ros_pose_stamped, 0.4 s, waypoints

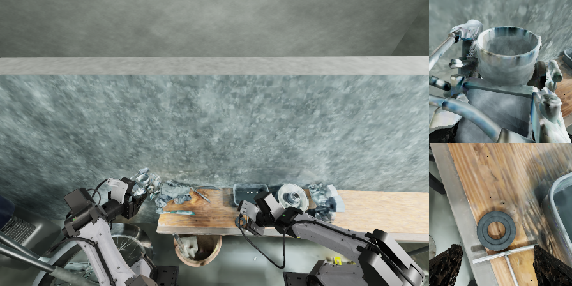R 214 -72 60, 25 49 -83, 93 -37 6, 65. L 227 351 249, 78 -38 -49, -42 -91 4, 54. Camera -88 40 869, 68 5 -73, 4 -100 -2
right_pose: {position: {x: 0.2135, y: -0.0716, z: 0.0601}, orientation: {x: -0.788, y: -0.544, z: -0.255, w: 0.137}}
right_gripper: {position: 0.0653}
left_pose: {position: {x: 0.2266, y: 0.3510, z: 0.2493}, orientation: {x: 0.845, y: -0.175, z: 0.489, w: 0.125}}
left_gripper: {position: 0.0542}

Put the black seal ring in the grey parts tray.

right_pose: {position: {x: 0.2213, y: -0.0570, z: 0.0214}, orientation: {x: -0.796, y: -0.560, z: -0.191, w: 0.128}}
right_gripper: {position: 0.0652}
left_pose: {position: {x: 0.2265, y: 0.3511, z: 0.2493}, orientation: {x: 0.846, y: -0.175, z: 0.488, w: 0.125}}
left_gripper: {position: 0.0140}
